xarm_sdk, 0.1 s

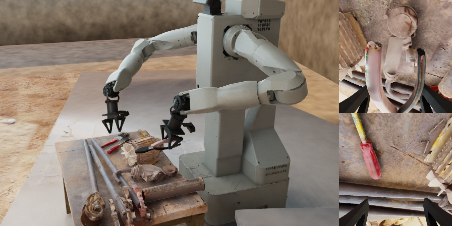R 604 -67 119, 4 46 -89, -57 74 35, 67. L 443 307 183, 24 -25 -94, -9 96 -28, 58. Camera 959 1764 889, -32 -88 -34, -94 34 0
right.set_servo_cartesian([603.7, -67.1, 119.4, 158.3, 16.9, -149.1])
right.set_gripper_position(629)
left.set_servo_cartesian([443.5, 307.3, 182.8, -163.4, 11.8, -171.4])
left.set_gripper_position(548)

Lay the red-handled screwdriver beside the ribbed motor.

right.set_servo_cartesian([610.1, -74.1, 98.2, 166.3, 15.4, -145.1])
right.set_gripper_position(579)
left.set_servo_cartesian([443.8, 335.2, 180.4, -170.6, 13.3, -173.1])
left.set_gripper_position(165)
